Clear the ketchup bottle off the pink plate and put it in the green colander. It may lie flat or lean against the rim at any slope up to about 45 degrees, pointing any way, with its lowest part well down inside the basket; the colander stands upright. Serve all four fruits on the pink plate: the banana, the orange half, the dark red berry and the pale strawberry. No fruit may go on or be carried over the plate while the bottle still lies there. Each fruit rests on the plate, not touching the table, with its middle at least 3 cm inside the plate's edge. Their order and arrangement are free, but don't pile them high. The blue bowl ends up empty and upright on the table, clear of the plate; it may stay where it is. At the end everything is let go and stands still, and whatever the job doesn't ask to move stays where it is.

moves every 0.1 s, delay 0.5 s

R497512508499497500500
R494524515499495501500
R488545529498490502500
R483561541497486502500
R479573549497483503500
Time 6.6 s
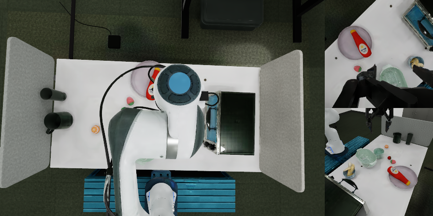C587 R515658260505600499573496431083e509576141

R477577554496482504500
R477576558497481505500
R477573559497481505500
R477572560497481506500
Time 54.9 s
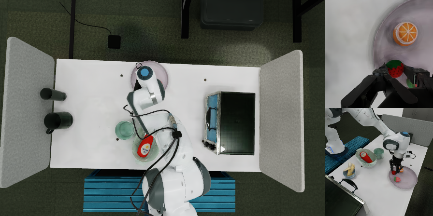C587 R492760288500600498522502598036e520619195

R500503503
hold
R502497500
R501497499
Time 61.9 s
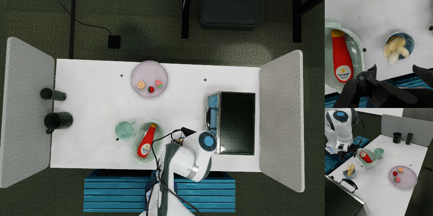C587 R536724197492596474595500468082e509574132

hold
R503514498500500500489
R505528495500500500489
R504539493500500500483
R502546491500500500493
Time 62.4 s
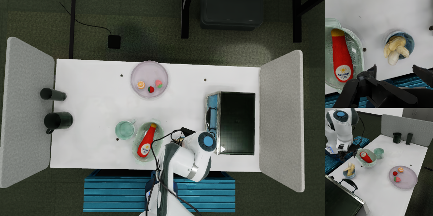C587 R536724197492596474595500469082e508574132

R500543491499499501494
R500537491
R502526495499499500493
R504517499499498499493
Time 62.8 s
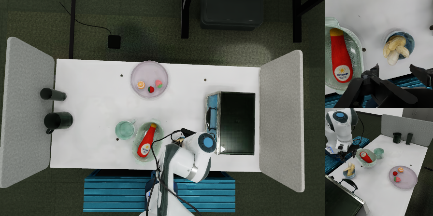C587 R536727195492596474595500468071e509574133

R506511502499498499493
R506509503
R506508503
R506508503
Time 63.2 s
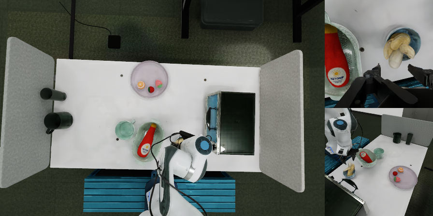C587 R535736192490596474595501468065e512575137

R505508503
R503507503
R502505503
R500502503
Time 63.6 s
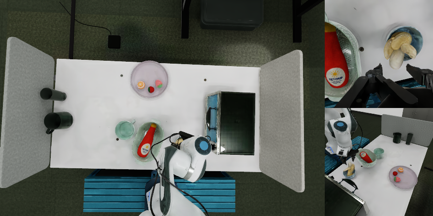C587 R535737191491596474595501468058e513575138

R500500503500501500460
R499498502500501499460
R499498500500501499460
R498498499500501499460
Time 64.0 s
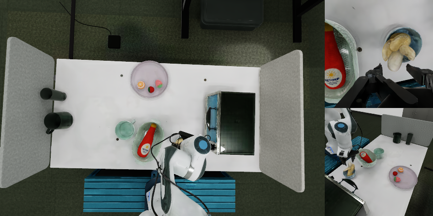C587 R536739192491596474595501470058e515576140

R498498498500500499472
R499498498500500500471
R500498498500500500471
R500498498
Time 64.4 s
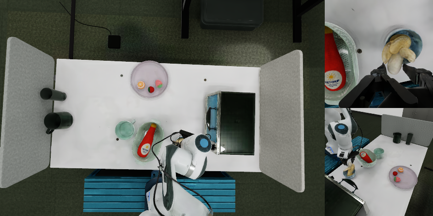C587 R536740193491596474595501469029e516576141

R500498498
R500498498
R500498498
R500485498
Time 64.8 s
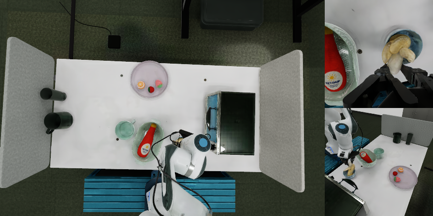C587 R536740193491596473595500469029e515576140

R499471498
R499454499
R498440502
R486438524505501498490
R475442544508501496490
R463462563510502495490
R455480574510504494490
R451497580510505494490
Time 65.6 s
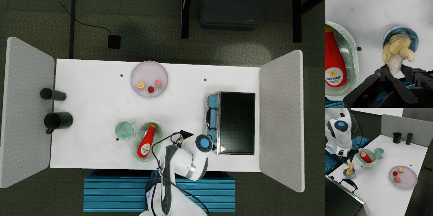C587 R537731191492595471595498468029e511575135

R451508585510506494490
R452515588510506495490
R455519590509506495490
R455521591509505496490
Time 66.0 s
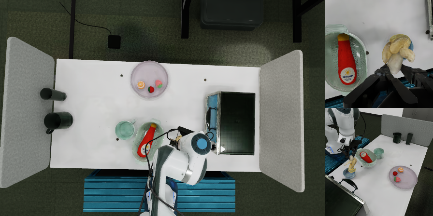C587 R530717206499598480594494467029e504574128

R454521593510505496490
R452521593510505497490
R451520593510506497490
R450520593510506497490
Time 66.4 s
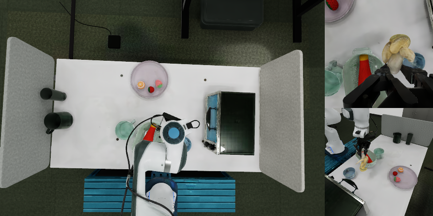C587 R517716228508599493591489461029e505575135

R451520594511506497490
R453520594511505497490
R454521594510505496490
R455522593510506496490
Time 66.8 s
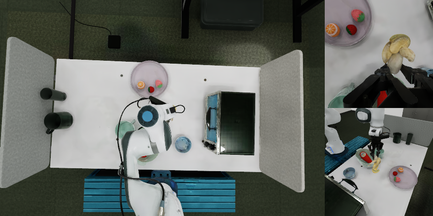C587 R505719252517599503588487455028e509579151

R456522593510506495490
R458529591510506495490
R460536590510506495490
R470555570507505496490
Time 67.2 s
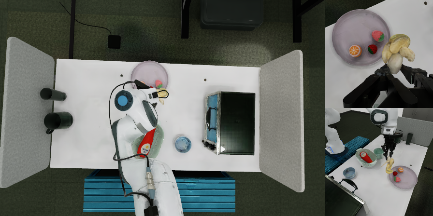C587 R491722277522596515586488450028e509589168

R480572552505504497490
R492574531502503499490
R500566519
R502549512
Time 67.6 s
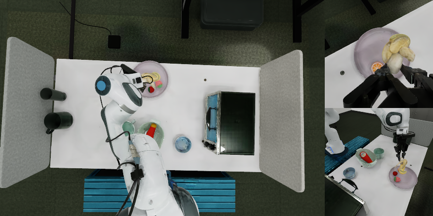C587 R478725301529592525583489445028e502602183

R503534507
R501521505
R499513505
R498510504
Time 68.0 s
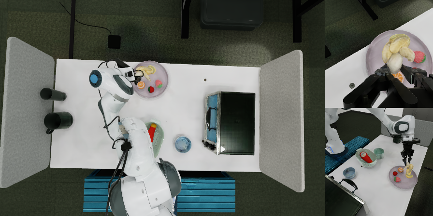C587 R473743311533590527581488442028e495617193

R498510504
R499511504
R500511504
R500510504
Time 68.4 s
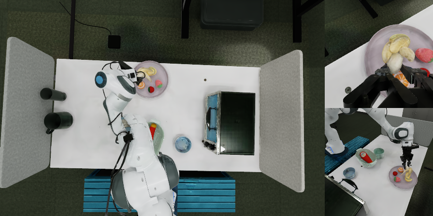C587 R474749311533590527581489442028e495623196

R500509504
R500506503
R500503503
hold
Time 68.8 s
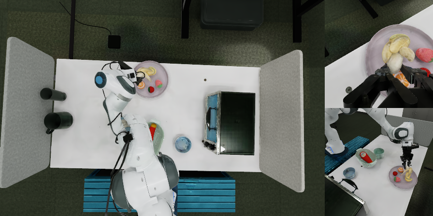C587 R473750312533590528580489442028e494623196

hold
R500498499
R499499498
R499499498
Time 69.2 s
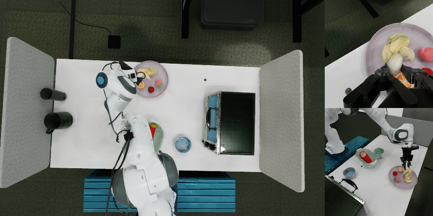C587 R473752312532590528580490441028e494625196

R499499498
R499499498
R499499498
R500499498
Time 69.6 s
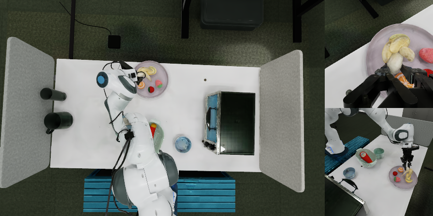C587 R473752313532590528580490441028e495625197

R500499498
R501499498
R501499498
R501499498
R501499498
R501499498
R501499498500500499524
R501499498500500499524
R501499498500500499524
R501500497500500500518
R500499498
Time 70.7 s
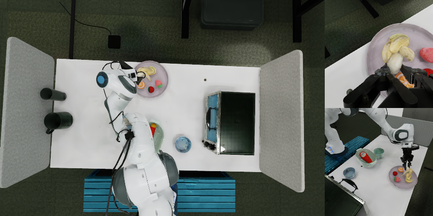C587 R473752313532591528580490441028e495625197

R500499498
hold
hold
hold
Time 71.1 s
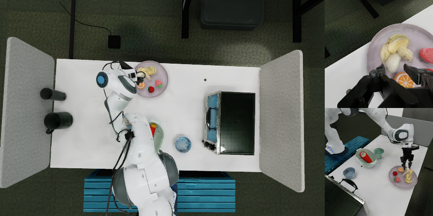C587 R473752313532590528580490441052e495625197

hold
hold
hold
R495487497
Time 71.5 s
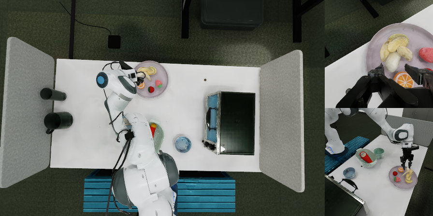C587 R473752312532590528581490442051e495625197

R491473493
R487451489498501502508
R484435484496501504508
R488422483491501508525
R493416484487499512518
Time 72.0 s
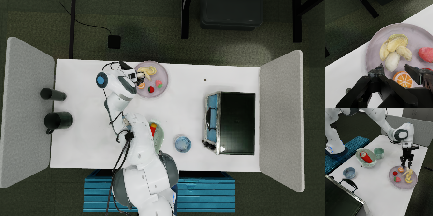C587 R473751312532590528581490442051e495623196

R498429488487499512524
R500445493489498511512
R498473497492498507507
R493494499494498505500
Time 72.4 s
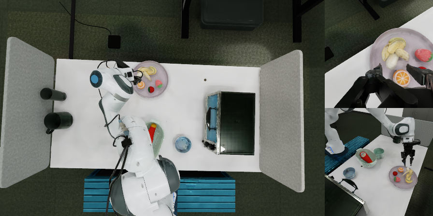C587 R469735311530591528580492440059e496616192

R490506500496499504500
R489508500496499504500
R490507501497499503500
R491507501497499503500
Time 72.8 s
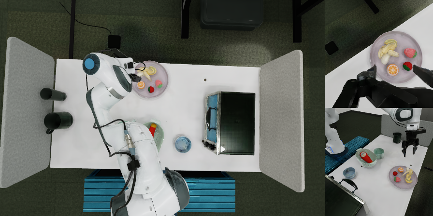C587 R470714308521596519580494441083e500607188

R492505503497499503500
R495503505498499502500
R497501506
R499500504
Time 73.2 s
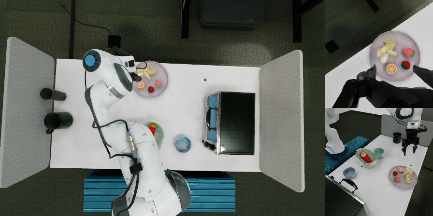C587 R470714307521596518581494441083e501607187

hold
hold
R500498498
R500498498
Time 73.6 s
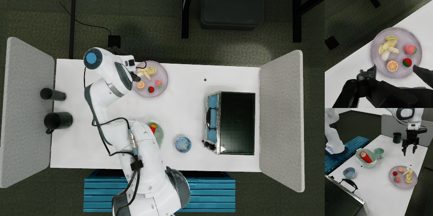C587 R468715308518597515581494442083e501608189

R501498498
R501498498
R502498499
R502498499
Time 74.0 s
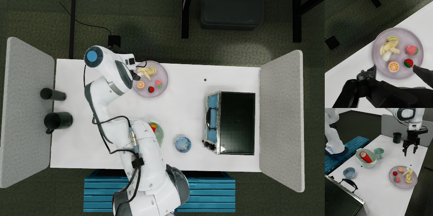C587 R468715309518597515581494442083e501610189

R502498499
R502498499
R502498499
R502498499
R502499499
R501499499
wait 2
R501501499
R501501499
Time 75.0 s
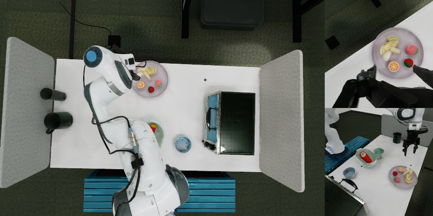C587 R468715308518597515581494442083e501610189

hold
hold
hold
hold
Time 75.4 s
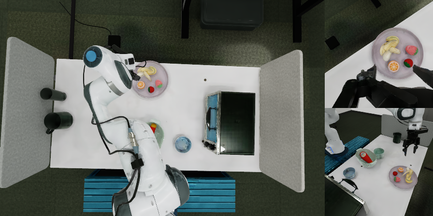C587 R468715308518597515581494442083e501609189

hold
hold
hold
hold
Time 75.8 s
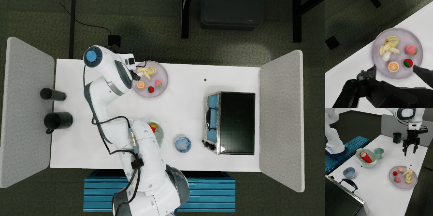C587 R468715308518597515581494442083e501609189

hold
hold
hold
hold
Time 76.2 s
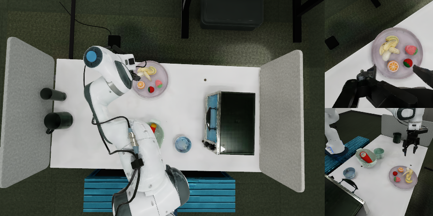C587 R468715308518597515581494442083e501609189

done
